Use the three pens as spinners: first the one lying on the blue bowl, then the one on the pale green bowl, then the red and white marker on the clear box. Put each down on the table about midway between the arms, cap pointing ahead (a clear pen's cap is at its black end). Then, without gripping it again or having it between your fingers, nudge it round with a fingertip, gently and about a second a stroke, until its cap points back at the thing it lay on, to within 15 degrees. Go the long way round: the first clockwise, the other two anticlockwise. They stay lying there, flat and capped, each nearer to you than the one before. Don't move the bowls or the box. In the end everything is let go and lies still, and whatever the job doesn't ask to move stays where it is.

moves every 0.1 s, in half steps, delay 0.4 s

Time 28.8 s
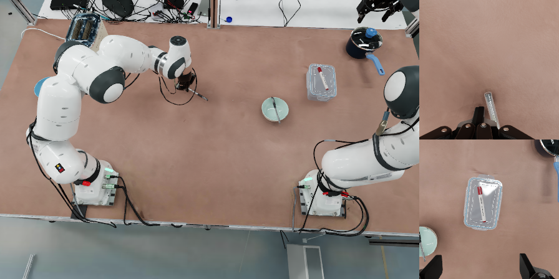C568 R653671441503600496600497504089e634616328 L468782438501600499576500565001e413644362

L529504560502526504500
L542504565502526504500
L550504566502524504500
L563506557502524502500
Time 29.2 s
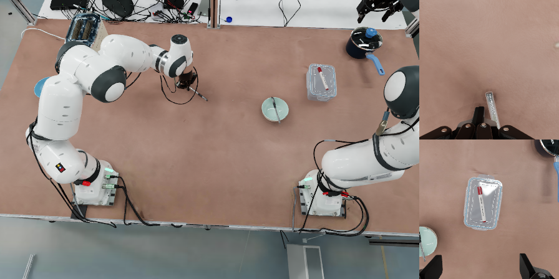C568 R653671441503600496600497504089e634616328 L470782441501600499581500559001e413647364

L570506548504524502500
L568504541504524502500
L561502533504524504500
L545500528504524504500
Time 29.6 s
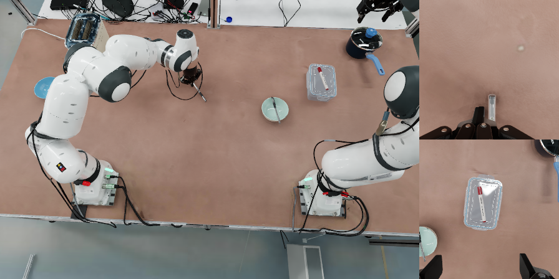C568 R653671441503600496600497504089e634616328 L477781448501600498586500551001e415653367

L532498527504524504500
L516498523504524504500
L506498520504524504500
L497500516504524504500
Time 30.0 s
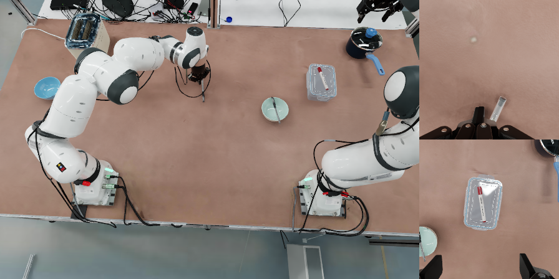C568 R653671441503600496600497504089e634616328 L488782451501600498590500544001e418660370

L495502514504524504500
L501502516504524504500
L511502517502524502500
L526502518502524502500
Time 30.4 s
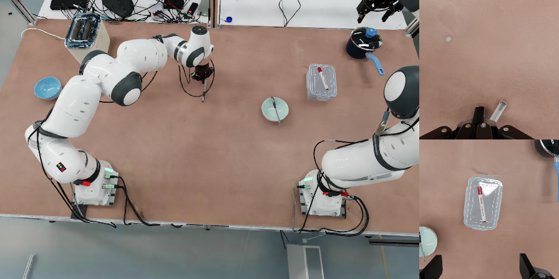C568 R653671441503600496600497504089e634616328 L491782452501600498594500535001e420664371

L538502519504524502500
L553502514504522502500
L565502507504522502500
L568498496504522504500
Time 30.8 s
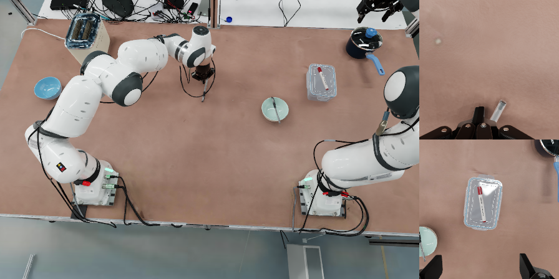C568 R653671441503600496600497504089e634616328 L492782452501600498596500527001e420666371

L569496490506524503500
L565496481508524503500
L556498475508524503500
L537498485506518503500
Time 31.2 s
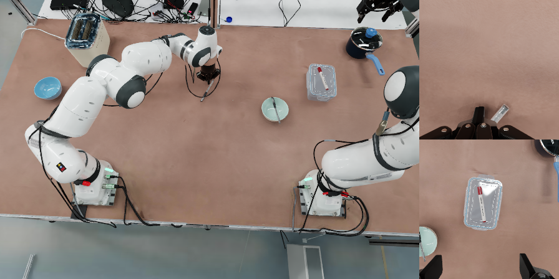C568 R653671441503600496600497504089e634616328 L501782450501600497598499519001e423671371

L523496490506518503500
L516496495506520503500
L495486514506500503500
L481474532506478503500
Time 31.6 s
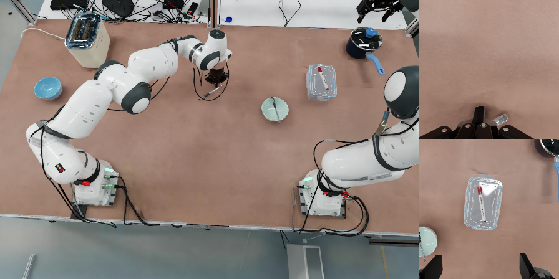C568 R653671441503600496600497504089e634616328 L511782444501600497599499510001e426675370

L477474534504432504500
L478476530504392504500
L483482517502366504500
L491484507502356504500
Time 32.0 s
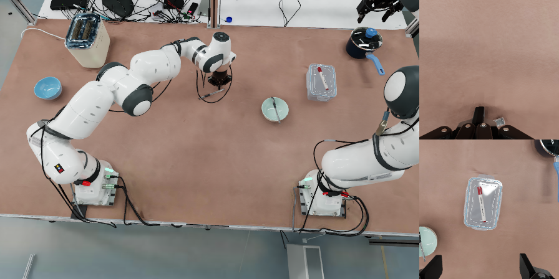C568 R653671441503600496600497504089e634616328 L513781442501600498600499509001e427676369

L496486502502398504500
L496488502502442502500
L494490504502474502500
L491490507502488502500
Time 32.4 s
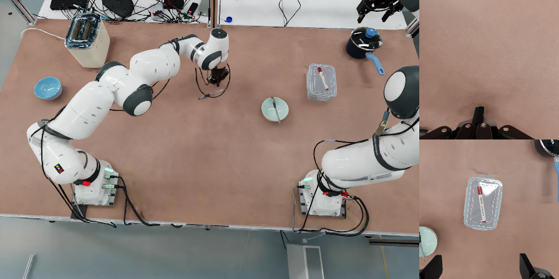C568 R653671441503600496600497504089e634616328 L511780446501600499576500565001e427676368

L491490507502492502500
L490490505
L492490505
L492490503
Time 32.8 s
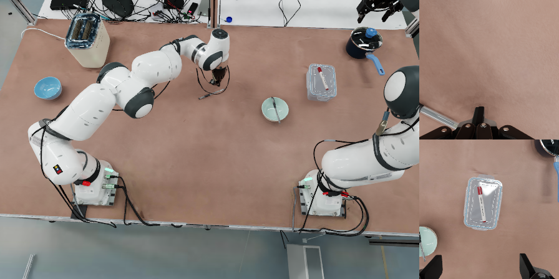C568 R653671441503600496600497504089e634616328 L512779445500600499559501581001e428676367

L494492500
L496492498
L496494496
L496496494
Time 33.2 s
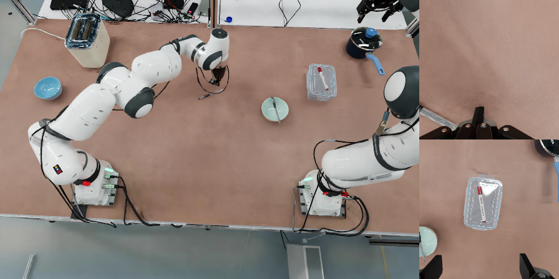C568 R653671441503600496600497504089e634616328 L511779446500600500557500582001e428675367

L494500495
L496500494
L494500497
L496500496
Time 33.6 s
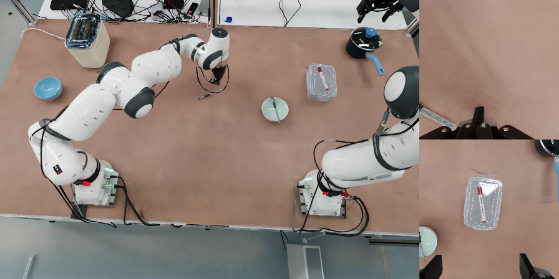C568 R653671441503600496600497504089e634616328 L511778446500600500557500582001e428675367

L496500496
L496498496
hold
hold
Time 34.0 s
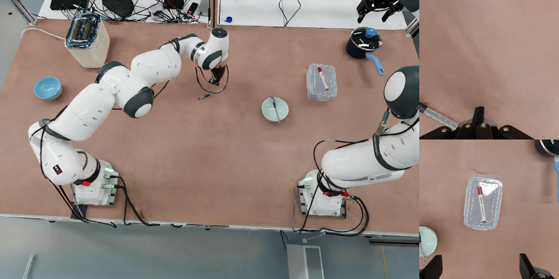C568 R653671441503600496600497504089e634616328 L510778446499600499557501582001e428674366

L504500504
L506502505
L506504505
L504504504
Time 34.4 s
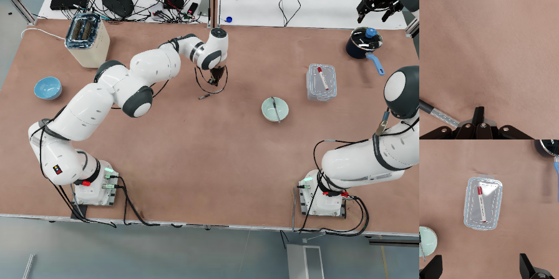C568 R653671441503600496600497504089e634616328 L509778444498600498556502583001e428672366

L504502502
hold
hold
hold
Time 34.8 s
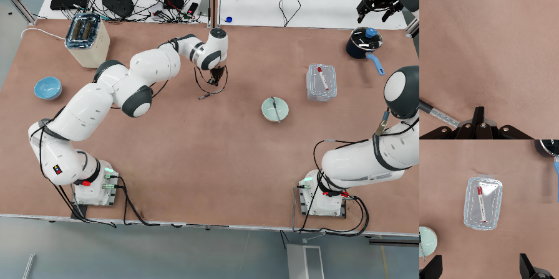C568 R653671441503600496600497504089e634616328 L509778445499600500556501583001e428671366

hold
L503506494
L507512483
L508518475
L509522469
L517516460
L524508456
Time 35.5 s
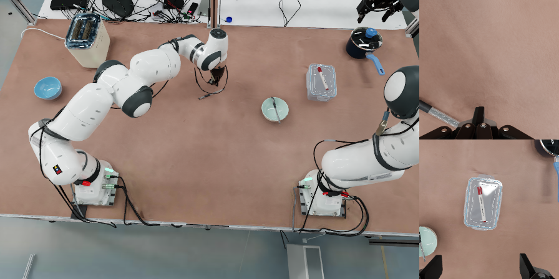C568 R653671441503600496600497504089e634616328 L510778444500600500557500582001e428671365

L528500451
L526496448
L518494454
L509496463
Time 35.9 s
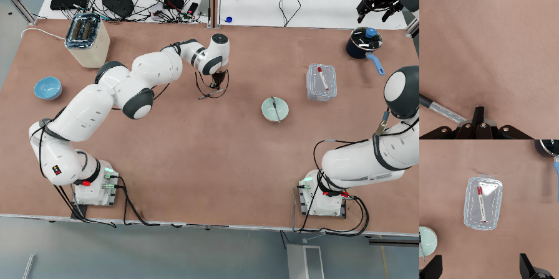C568 R653671441503600496600497504089e634616328 L512782440500600500558500581001e430671363

L500456480
L496416494
L494382497498496500540
L489364489498496502540
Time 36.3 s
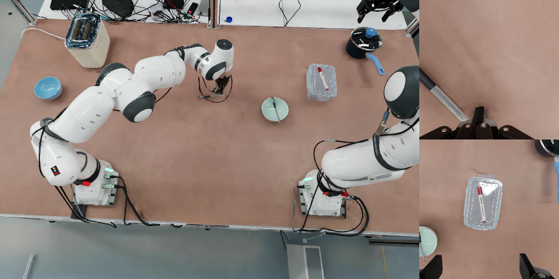C568 R653671441503600496600497504089e634616328 L516782433500600500558500581001e431670361

L487400485496498504540
L485444483496498504540
L485484485497498506540
L485506489499498506540
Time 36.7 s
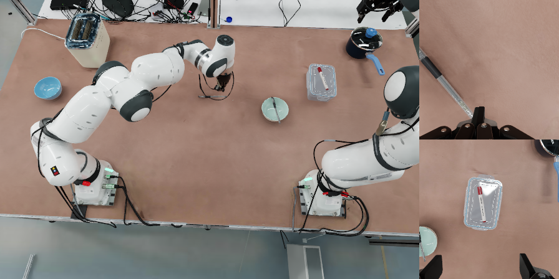C568 R653671441503600496600497504089e634616328 L518769434502600501558498581015e430664359

L487510491499498506535
L492506495498498504522
L494500499500498504509
L496498500
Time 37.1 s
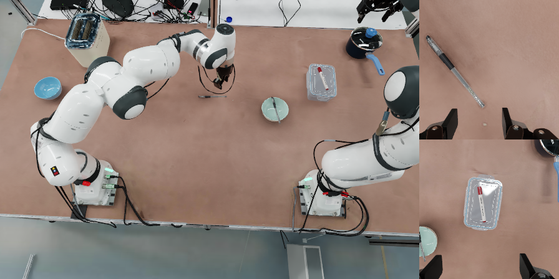C568 R653671441503600496600497504089e634616328 L517761432502600500558499581067e428659358

hold
L498496502
L498496504
L500496504
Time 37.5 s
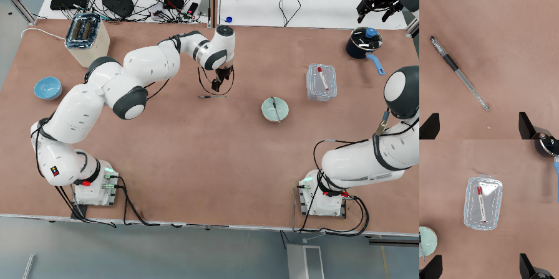C568 R653671441503600496600497504089e634616328 L516762431501600499557500582089e428659358

L500496504
L502496502
hold
hold
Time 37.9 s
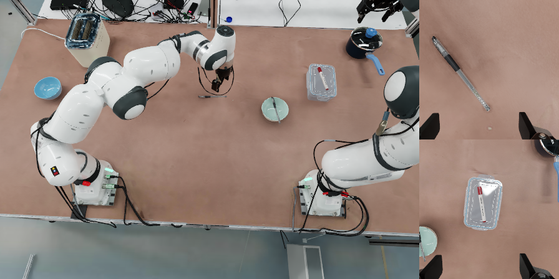C568 R653671441503600496600497504089e634616328 L516762431500600499557501582089e428659358

hold
hold
hold
L494496504e496494502
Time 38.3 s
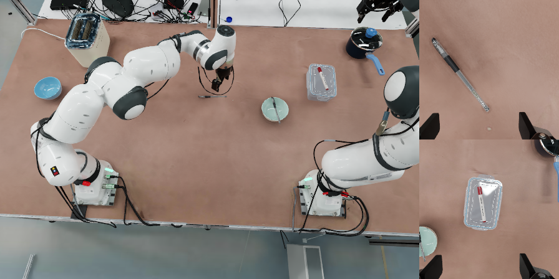C568 R653671441503600496600497504089e634616328 L516761431500600500557500582089e428659358

L473482514e482478505
L442458529498498498500e464454507
L399432545496496496500e438422507
L356406548494496497500e408390504
L315390542494500497500e381364492
L285380522492502495500e359348474
L269380495491504493500e341344451
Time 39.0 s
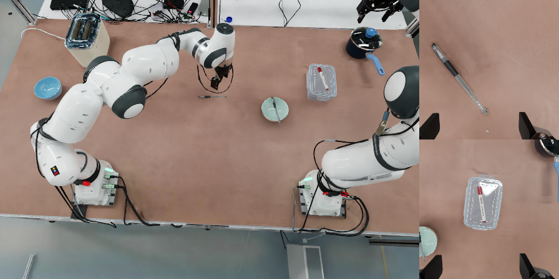C568 R653671441503600496600497504089e634616328 L512758436500600501556499583089e424655358

L256386466493508493500e331348426
L252400438496510494500e327360400
L256416414498510494500e331376376
L267434397502510496500e342398359
